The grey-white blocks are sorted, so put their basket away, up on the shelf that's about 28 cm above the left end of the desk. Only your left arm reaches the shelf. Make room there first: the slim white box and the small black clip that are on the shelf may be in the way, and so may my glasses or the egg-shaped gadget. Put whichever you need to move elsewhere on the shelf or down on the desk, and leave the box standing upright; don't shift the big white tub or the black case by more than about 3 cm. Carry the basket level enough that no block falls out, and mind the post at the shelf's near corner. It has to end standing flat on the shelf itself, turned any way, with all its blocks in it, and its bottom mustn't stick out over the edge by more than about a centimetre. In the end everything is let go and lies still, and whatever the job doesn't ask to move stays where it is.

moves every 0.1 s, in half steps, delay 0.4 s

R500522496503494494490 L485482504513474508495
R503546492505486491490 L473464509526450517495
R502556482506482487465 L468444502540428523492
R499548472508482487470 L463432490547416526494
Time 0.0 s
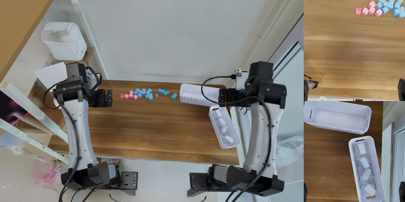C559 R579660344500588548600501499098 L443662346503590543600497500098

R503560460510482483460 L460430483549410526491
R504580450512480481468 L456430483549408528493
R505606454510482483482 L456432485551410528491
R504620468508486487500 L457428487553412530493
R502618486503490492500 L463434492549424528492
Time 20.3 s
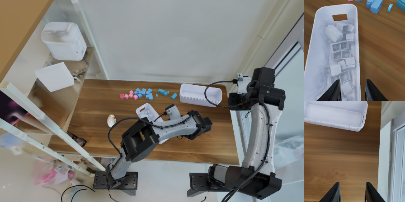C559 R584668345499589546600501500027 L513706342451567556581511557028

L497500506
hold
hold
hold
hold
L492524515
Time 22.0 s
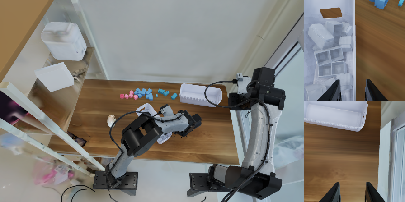C559 R584668345499589546600501500027 L507721350449565556581513558028

L497504496500500500492
L497508496
L497508496
L497508496
L497490496
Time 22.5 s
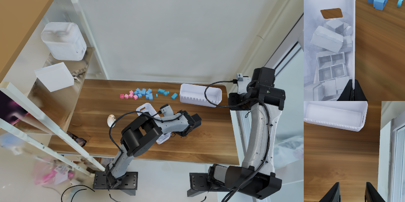C559 R584668345499589546600501500028 L507721351450565557581514556001

L497474496
L494444497
L492414499
L489398507505498489499
L484388514510498481499
L482404514510500483499
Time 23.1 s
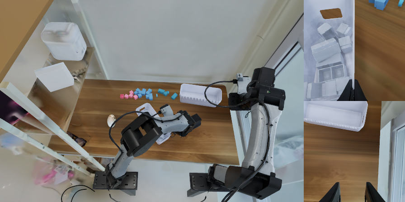C559 R584668345499589546600501500028 L506720350448564556581517556001

L483424510507502489499
L489450505505502495499
L496464503
L498470502
L500470504505502495499
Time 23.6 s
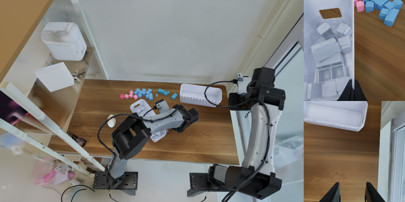C559 R584668345499589546600501500028 L501708350448565555580516558001

L500470504505502495499
L500470504505502495499
L500474502505500495499
L502482502
L504488502
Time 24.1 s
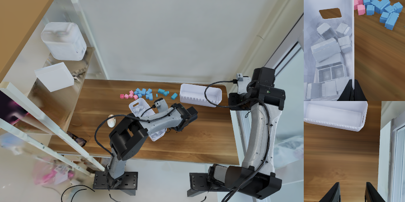C559 R584668345499589546600501500028 L500706350448565555580516557001

L503492504
L505492505
L505494505
L504494502
hold
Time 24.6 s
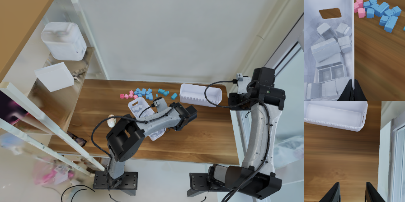C559 R584668345499589546600501500028 L499703350449566556581515557001

hold
hold
L474470495498504504499
L447442490495506505499
L417408484495506505499
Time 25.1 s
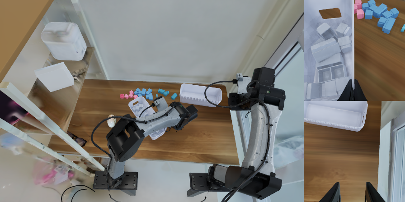C559 R584668345499589546600501500028 L500703350450566556581513557001

L400396478493508509499
L396400475491510511499
L402406476488512513499
L410406479489518511499
L417400486491524509499
L417398486491528507499
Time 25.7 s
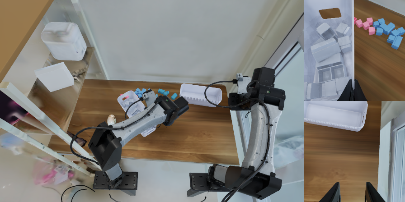C559 R584668345499589546600501500028 L486684348451566557581511557001

L415402486489532507499
L413418488487524507499
L415432490487518507499
L414454496487502507499
L413470502487488505499
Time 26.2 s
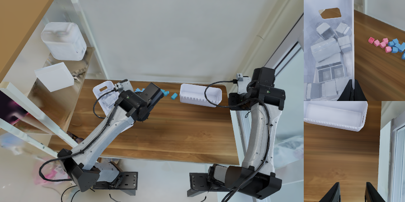C559 R584668345499589546600501500028 L464660344454565561584511553001

L414486508488474501499
L416498510490464499499
L425512517490462497499
L433518520493460495499
L439518521495462495499
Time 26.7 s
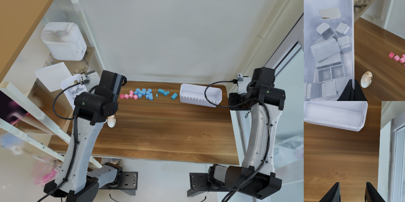C559 R584668345499589546600501500028 L440643340448563558579511560001

L439518521498462496499
L439518523498464498499
L439520525498466498499
L442520531498474498499
L444520534498482498499
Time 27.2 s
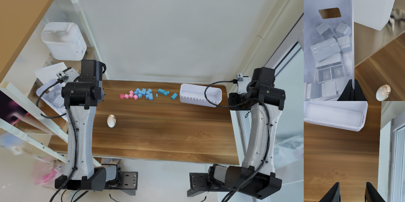C559 R584668345499589546600501500028 L423643339434565538559513580001

L445516538500492498499
L449516540
L453520543492506497499
L454524545491510495499
L456528545491510495499
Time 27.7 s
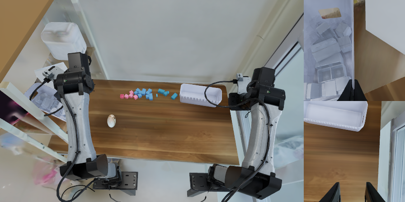C559 R584668345499589546600501500028 L410644342427564524540511591001

L459528543493510493499
L463530542493510493499
L463534542495510495499
L474542535495508493499
L485556526491508493499
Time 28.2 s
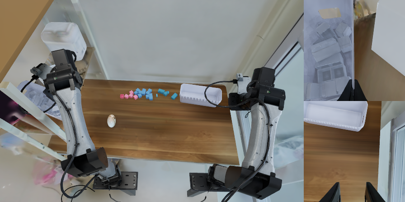C559 R584668345499589546600501500028 L399644345426563521536511593001

L495562522487508490499
L502554520487508490499
L502536518491508493499
L502534518493506493499
L502534518493506493499
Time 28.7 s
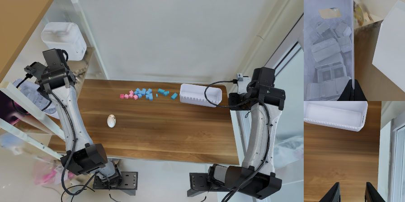C559 R584668345499589546600501500028 L393646348425563522536511593001

L502534518493506493499
L500532516493506493499
L500526514495504495499
L501516510
L500506504
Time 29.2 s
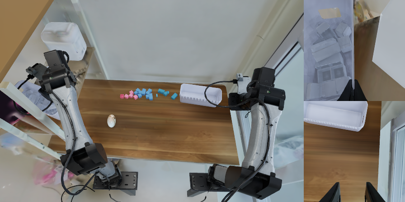C559 R584668345499589546600501500028 L393648349426564522537512592001

L500504502
L500504502
L500504502
L500504502
hold
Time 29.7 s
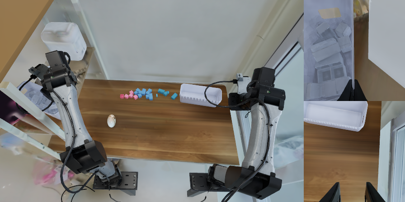C559 R584668345499589546600501500028 L393651350428566522539513591001

hold
L500504500
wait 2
L500504500500500498527
L500504500500500498527
L502502500500500498517
L502494498
L502494498
L502494498
L508472497
L513450493
L514428500
L516418502509500505500
L528428499511504505500
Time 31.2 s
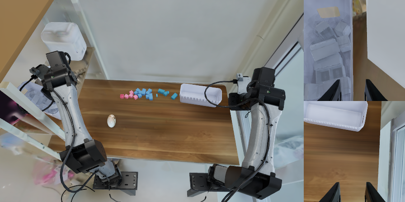C559 R584668345499589546600501500028 L393652350428567520540515591027

L539440493511506507500
L557458481515510508500
L566468470519512508500
L566470457519510510500
L541472465515504508500
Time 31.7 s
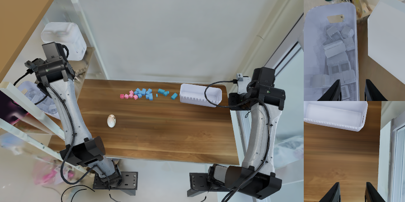C559 R584668345499589546600501500028 L397643349430568521541514590027

L531482476513504508500
L528492483509504507500
L532492482509506505500
L527482477511504505500
L521482478511504505500
